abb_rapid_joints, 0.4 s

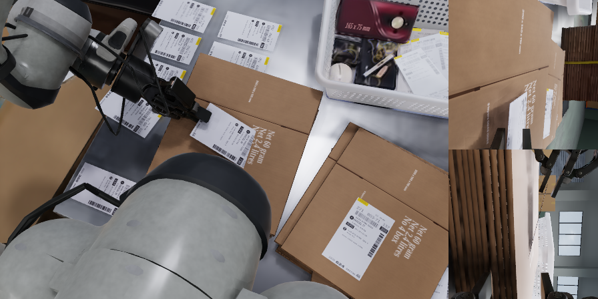R joints 68 43 28 -140 -85 76 91, 216 48 70, 99 -10 -7, 7 -1 100, 46. L joints -3 18 12 -145 -76 107 72, 395 123 105, 2 -91 -40, 2 -40 91, 18. Camera 68 -68 852, 35 16 -92, 38 -92 -1
T_ROB_R: MoveAbsJ [67.6,43.2,27.7,-139.5,-85.3,75.8,90.7], vmax, fine, tool0;
T_ROB_R: g_MoveTo 45.7;
T_ROB_L: MoveAbsJ [-2.8,18.2,12.2,-144.9,-76.2,107.0,71.8], vmax, fine, tool0;
T_ROB_L: g_MoveTo 17.7;

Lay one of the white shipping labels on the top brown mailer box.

T_ROB_R: g_MoveTo 45.2;
T_ROB_L: MoveAbsJ [-9.2,8.0,11.4,-149.7,-71.0,124.4,61.5], vmax, fine, tool0;
T_ROB_L: g_MoveTo 17.9;
